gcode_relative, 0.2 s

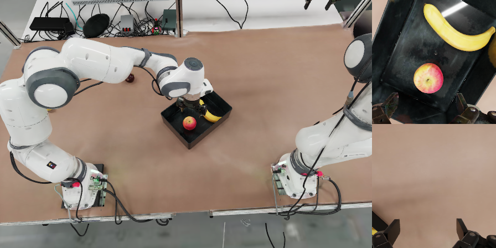R 579 -588 472, -5 2 -100, -6 -100 -2, 84. L 262 -27 149, -2 1 -100, -40 -92 0, 84. Camera -249 9 1076, 44 -1 -90, -4 -100 -1

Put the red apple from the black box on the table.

T2 G91 G1 X0.3 Y1.4 Z-1.8
